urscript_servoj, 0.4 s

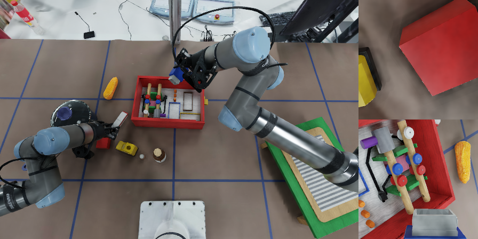R joints 44 -50 91 -53 111 -78, 592 -36 256, 35 53 -77, 33 70 63, 50. L joints -26 -97 -102 -135 -87 135, 434 269 47, 43 -24 -87, 50 87 0, 28. Camera 188 -20 788, 36 -1 -93, 0 -100 1
servoj([0.7603, -0.8728, 1.5896, -0.9245, 1.9403, -1.3628]) # right
rq_move(110) # right
servoj([-0.4525, -1.6990, -1.7770, -2.3575, -1.5163, 2.3648]) # left
rq_move(173) # left

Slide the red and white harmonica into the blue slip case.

servoj([0.7108, -0.8950, 1.4748, -0.5166, 1.8257, -1.1720]) # right
rq_move(225) # right
rq_move(255) # left
